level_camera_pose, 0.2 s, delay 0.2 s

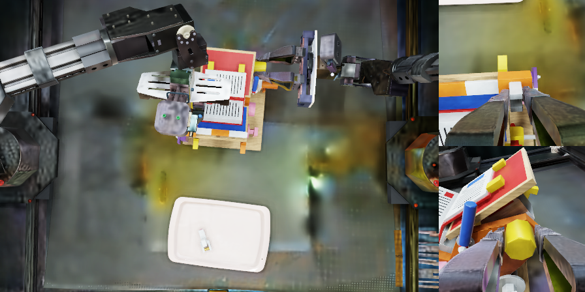R 77 734 193, -100 1 8, 8 14 99, 23. L -62 680 74, -4 83 -56, -99 2 10, 10. Camera 846, -1 100 4, 100 1 0
R519683298400501508508514599023 L485670268496583444401502510010

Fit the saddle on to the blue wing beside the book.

R519683298400501508508514599000 L487670268496583444401502510000
